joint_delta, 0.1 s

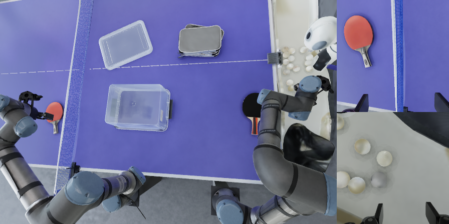R joints -109 -126 -89 -46 72 40, 605 -736 795, 4 -33 -94, -87 -47 13, 62. L joints -41 -94 -86 -81 102 49, 429 679 1097, -5 26 -97, 0 -97 -26, 87. Camera 306 -200 1943, 18 21 -96, 4 -98 -20

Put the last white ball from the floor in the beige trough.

R500502498500500500499 L500500500500500500501
